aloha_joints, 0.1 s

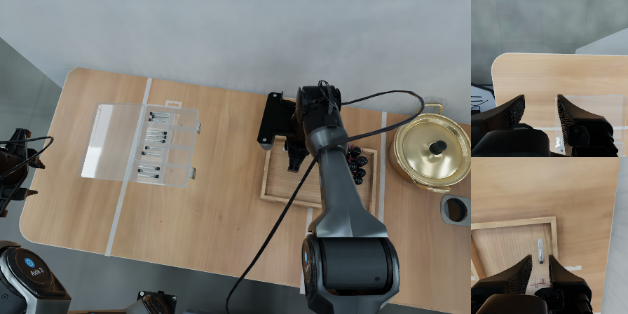R joints 10 120 -91 -1 65 -74, 410 -83 58, 1 0 -100, 100 -9 1, 26. L joints 50 105 -81 1 68 -42, 224 446 107, 3 3 -100, 100 6 3, 49. Camera 165 8 750, 27 5 -96, 18 -98 0
[0.869, 1.841, -1.407, 0.012, 1.181, -0.731, 0.50, 0.175, 2.100, -1.596, -0.023, 1.140, -1.285, 0.27]

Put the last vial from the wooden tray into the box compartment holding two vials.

[0.869, 1.841, -1.407, 0.012, 1.181, -0.731, 0.51, 0.177, 2.107, -1.590, -0.024, 1.132, -1.287, 0.26]
